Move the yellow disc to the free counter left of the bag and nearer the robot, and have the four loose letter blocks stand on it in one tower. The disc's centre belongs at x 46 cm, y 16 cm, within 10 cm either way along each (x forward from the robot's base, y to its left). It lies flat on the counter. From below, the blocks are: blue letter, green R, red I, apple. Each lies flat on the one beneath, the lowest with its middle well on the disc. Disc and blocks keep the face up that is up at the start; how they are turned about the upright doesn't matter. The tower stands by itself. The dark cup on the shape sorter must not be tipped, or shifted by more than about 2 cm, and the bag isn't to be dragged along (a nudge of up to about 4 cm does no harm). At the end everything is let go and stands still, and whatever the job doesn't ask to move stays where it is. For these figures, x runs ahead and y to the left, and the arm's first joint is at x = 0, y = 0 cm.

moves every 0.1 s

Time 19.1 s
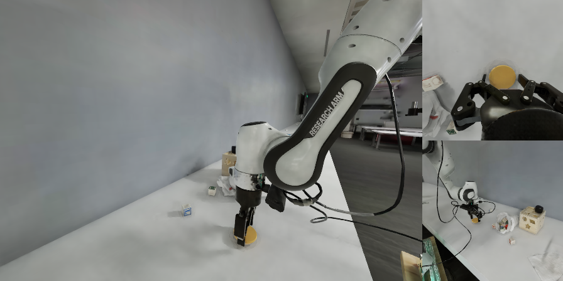C511 R529598353500600500452500412087e606451320

hold
hold
hold
hold
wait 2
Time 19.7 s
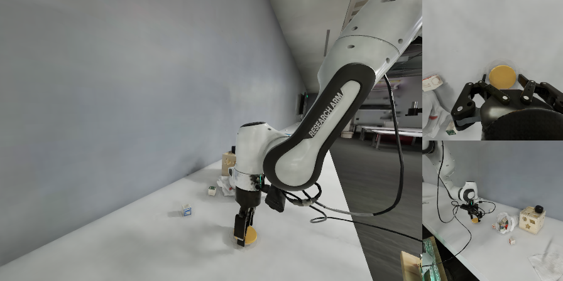C511 R529598353501600500453500412087e606451320

hold
R500491500
R500482500
R493472503500502501471
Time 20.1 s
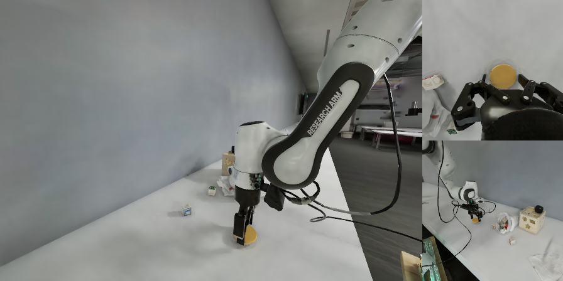C511 R529597354501600500452501412086e606451320

R487463506500504501471
R478462509500508501474
R471465510500510501485
R465473511499513501495
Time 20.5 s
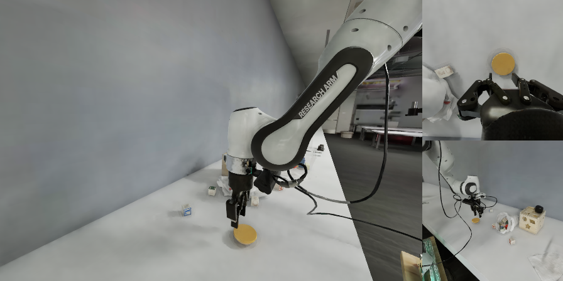C511 R523587359501600502446502416059e607450318

R463479512498515501500
R460487514498516501500
R458492516497517501500
R457497518497518501500
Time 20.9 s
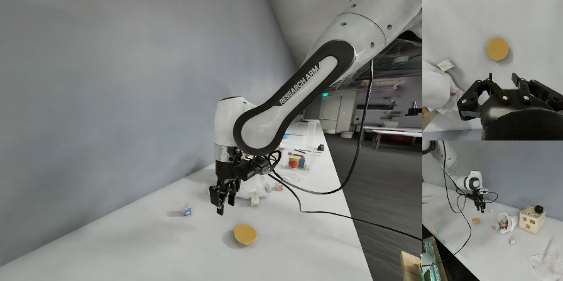C511 R513581364501600502433502426059e604452321

R456499520498519500500
R455501521498519500500
R454501521499518500500
R454503521499517500500
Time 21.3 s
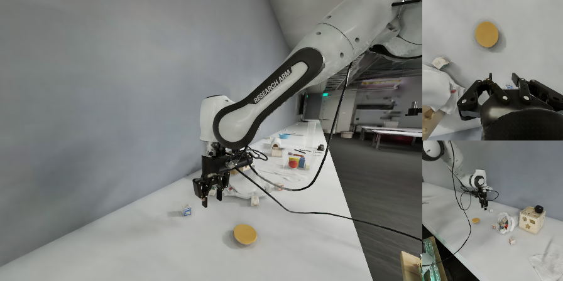C511 R501580370501600501420501440059e597457326

R454504522499516500500
R456506521499515500500
R459507520499512500500
R465508517499510500500
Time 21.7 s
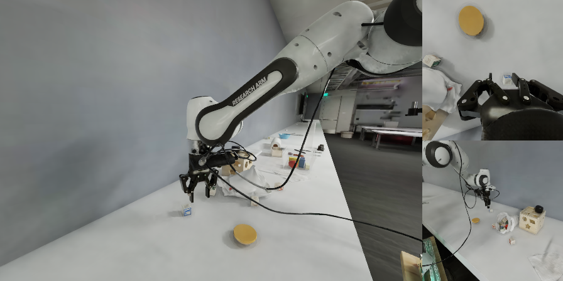C511 R490581376501600501412501453059e590464330

R470508513499507500500
R475508511499505500500
R479508508499504500500
R483507507499503500500
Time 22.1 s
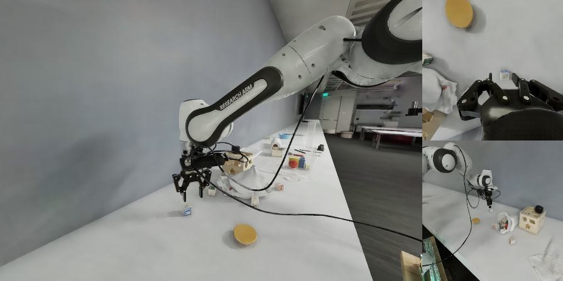C511 R484583379501600500409501458059e585470333

R486506505
R488506504
R490507503
R491508502
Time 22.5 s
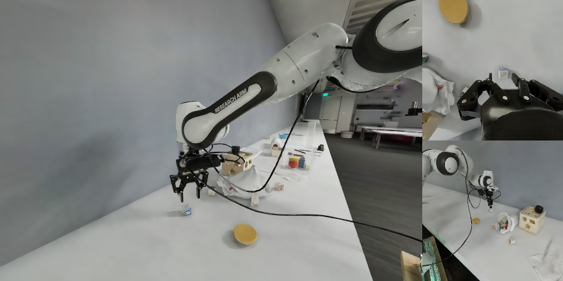C511 R482584380501600500409501459059e583473334

R492507502
R494505501
R495503500
R496501500
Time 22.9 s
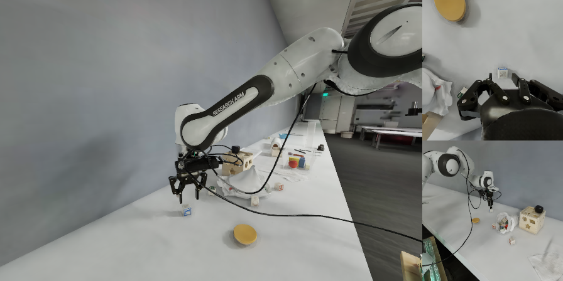C511 R481586381501600500409501459059e582474334

R497500499
R497500499
R498501499
R498501499
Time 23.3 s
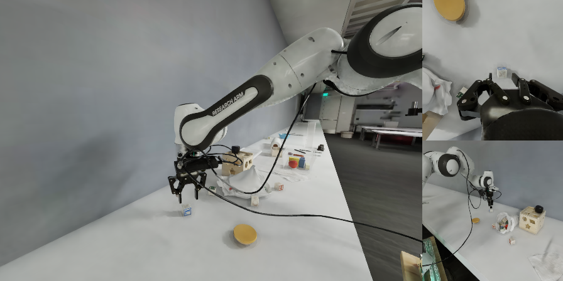C511 R480586381501600500409501459059e581475334

hold
hold
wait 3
R498507500
R496514500500498501500
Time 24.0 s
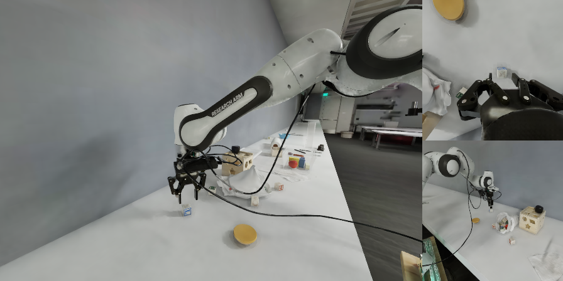C511 R480586381501600500409501459059e581475334

R495518501
R493519502500497501500
R492516503501497502500
R493513504501497502500
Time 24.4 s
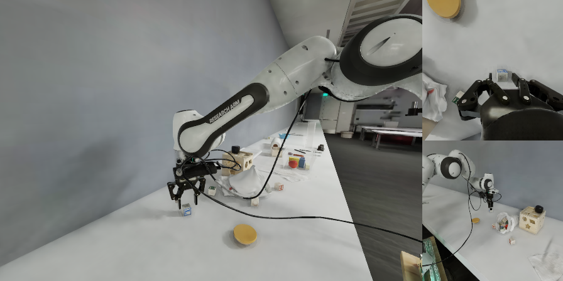C511 R480591380502600499409502459059e579478335

R494511504501497502500
R495510504501497502500
R495509504502497502500
R495508504502498502500
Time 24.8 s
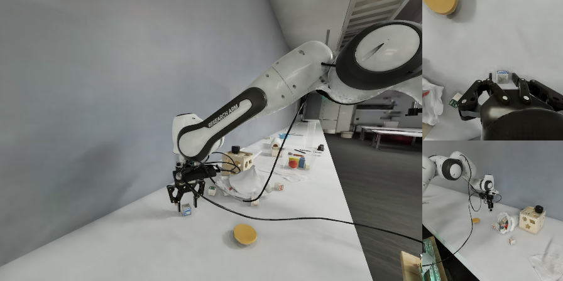C511 R479594380502600498409501458059e578480336

R496508504502498502500
R496506504502498502500
R496504504502498502500
R496502504502498502500
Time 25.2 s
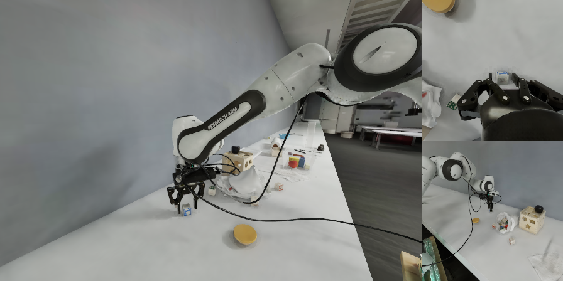C511 R479596380502600498409501458059e578480336

R496501504502498502500
R497501504
R499501502
hold
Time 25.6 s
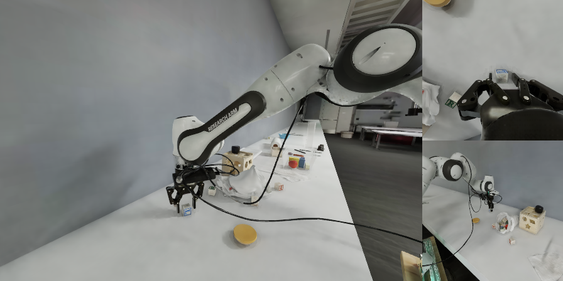C511 R478596381501600500410501457059e578481336

hold
hold
hold
R501500500500500500460
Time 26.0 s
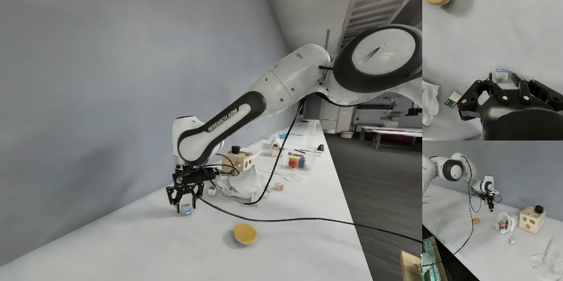C511 R478596381501600500410501456057e578481336

R501500500500500500460
R501500500500500500460
R501500499500500500460
R501500499500500500466
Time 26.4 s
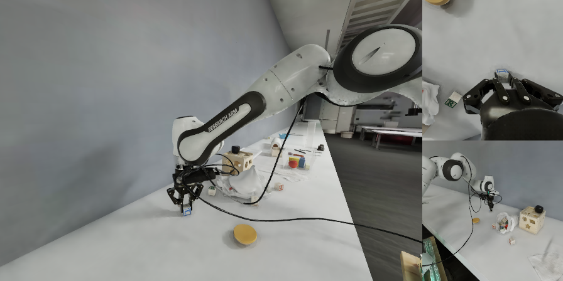C511 R478596381501600500410501456031e578481336

R501500499500500500470
R502492499500500500470
R502484499500500500470
R511475494500499500490
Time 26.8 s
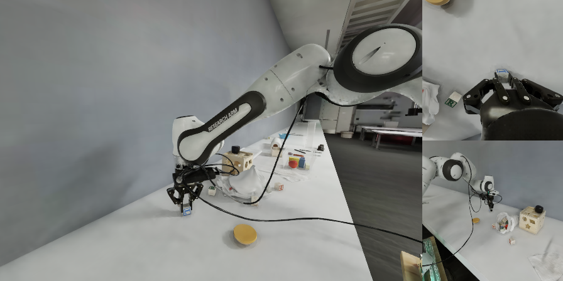C511 R478595381500600501410500456031e578480336

R520466489499497500490
R532465482499494499490
R542467477499491499490
R548472472498488499490
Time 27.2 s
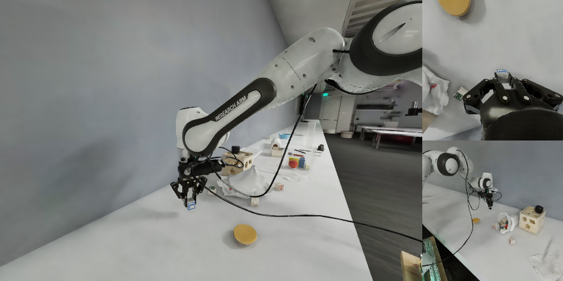C511 R483588379501600502413502450031e583472333

R551477469498486500490
R552482468498484500490
R553485468498483501490
R552487468498483501490
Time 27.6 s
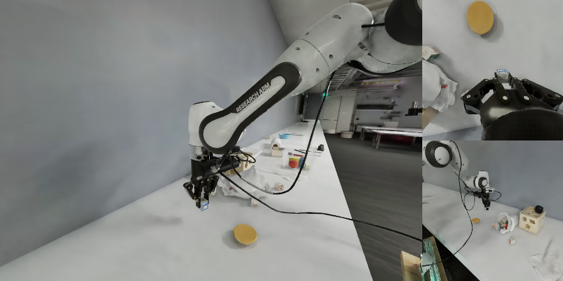C511 R496584373501600502423502437031e592462329

R552488467498482501490
R551489467498482501490
R551490468498482501490
R550492468498483501490
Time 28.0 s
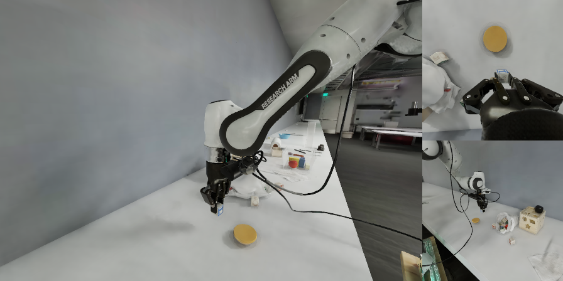C511 R509583365502600501436502423031e600455324

R550494469499484501490
R547497471499486501490
R543498474499489501490
R535498478499492501490
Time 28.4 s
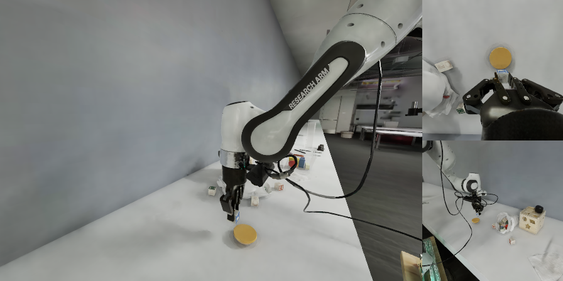C511 R521585358502600500448501415031e607450318

R528500482500495502490
R521501486500497502490
R517503488
R513502490
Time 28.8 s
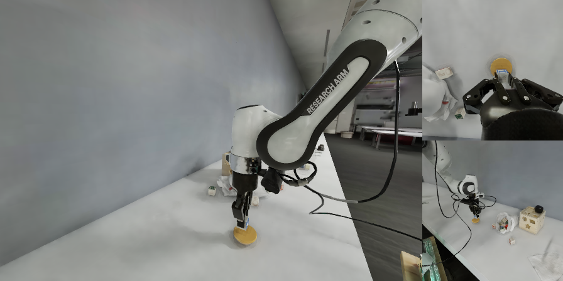C511 R527587355502600501452502413031e610448315

R509502492
R505502494
R503502495
R501501496
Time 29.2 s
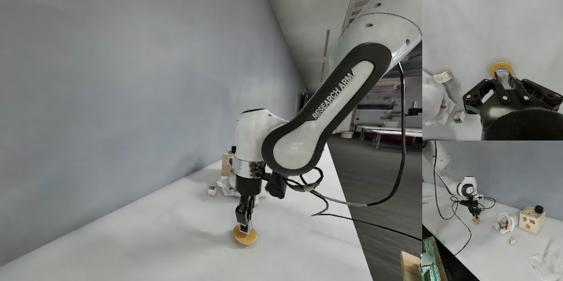C511 R529589354501600501452501412031e610448315

R500501497
R499502498
R499501499
hold
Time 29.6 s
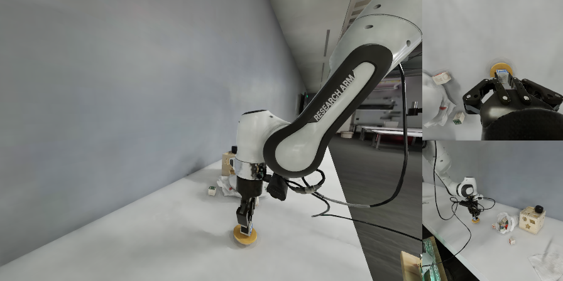C511 R529590353501600501452501412031e610448315

hold
hold
R498499499
R498499499
R498500498
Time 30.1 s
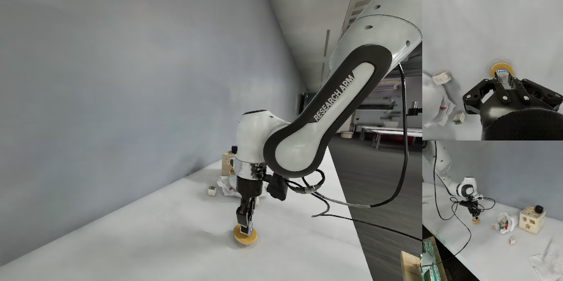C511 R529590354501600501452501413031e610448315

R499500498
hold
hold
hold
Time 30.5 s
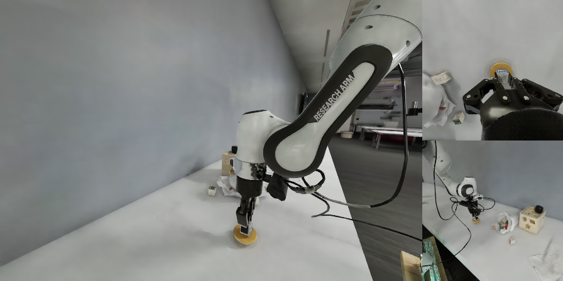C511 R529590353500600501452501412031e610448315

hold
R500501500499500500520
R500501500500500500520
R500501500500499500520
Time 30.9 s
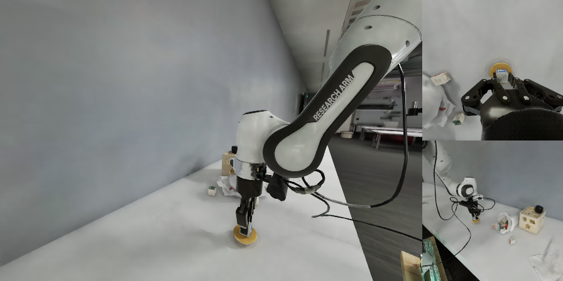C511 R529590353500600500451500413043e610448315

R500501500500499500512
R500492500
R500483500
R497473508
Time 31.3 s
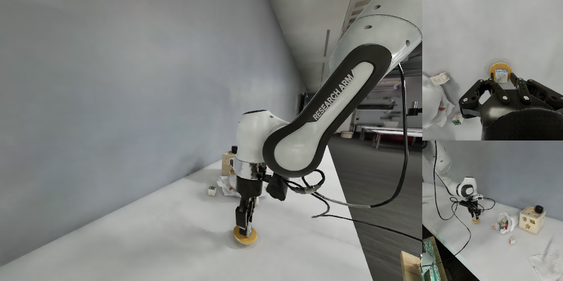C511 R529589353500600500451500413051e610448315

R495464517
R491465530500497499500
R488470538500496498500
R486479544500495498500
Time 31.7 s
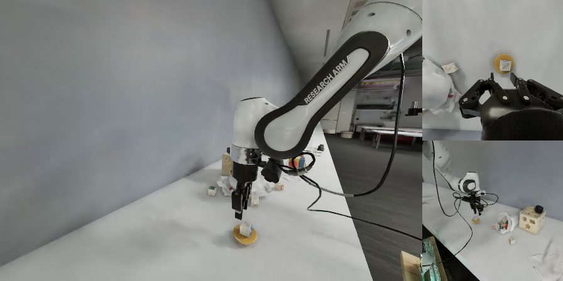C511 R525581360498600501453500412051e612447314

R484487546499495498500
R483494549499494497500
R482498551499493497500
R481501553499492497500
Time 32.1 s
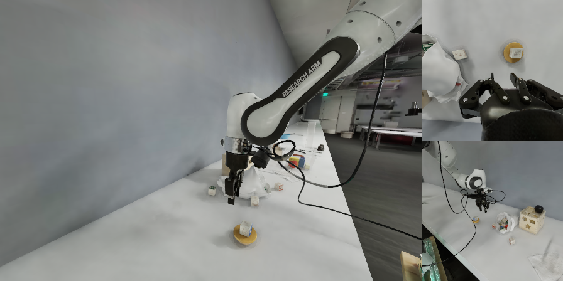C511 R521577373497600501457499410051e609449320

R481501553500492497500
R481502554500492496500
R481502554500492496500
R480502554500491496500
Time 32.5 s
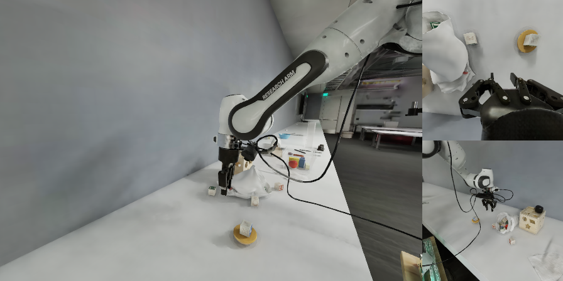C511 R515577386497600500463499407051e605455329

R480503554500491496500
R481505555500492496500
R481506555501493496500
R487506541501494496500
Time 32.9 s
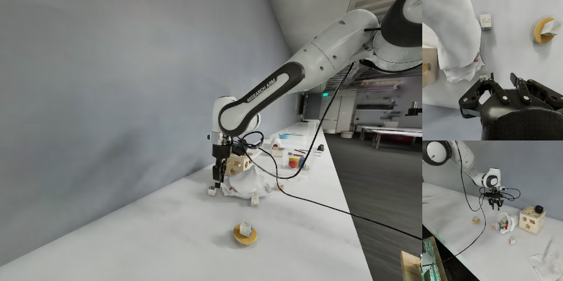C511 R510578400497600500469499405051e600461337

R488507538501495496500
R489507535501495496500
R490506535501496496500
R494505528501497496500
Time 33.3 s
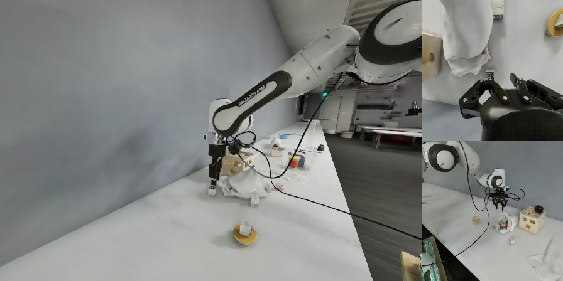C511 R506579408497600499472499404051e597467342

R495506525501497496500
R497507522501497496500
R497506521501497496500
R499506520501497496500
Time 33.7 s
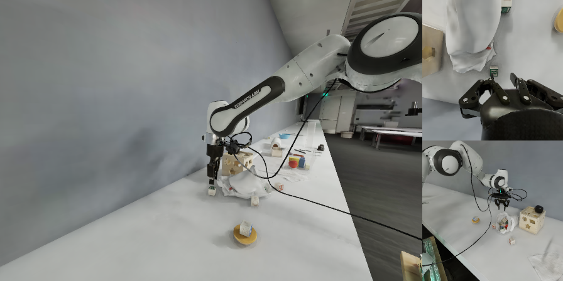C511 R504581412497600499474498404051e595471345

R500505518502498496500
R501506516502498496500
R501507515502498496500
R502508514502498496500
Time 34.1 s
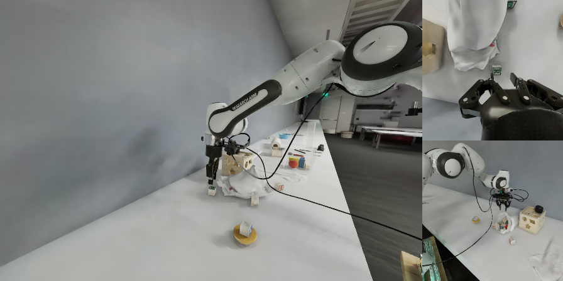C511 R503582415497600499474498403051e594474347

R502507512502498496500
R503505510502499495500
R504503509502499495500
R504501508502499496500
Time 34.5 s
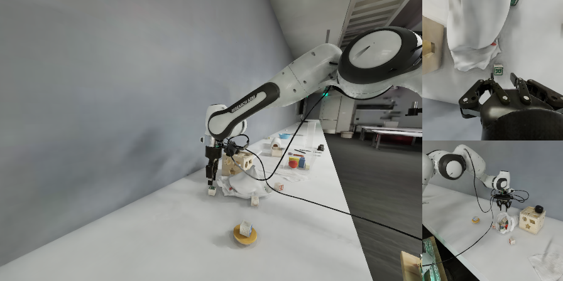C511 R502584416497600499474498403051e593475348

R504501507502499496500
R504501507502499496500
R503501506501499496500
R501501503501499497500
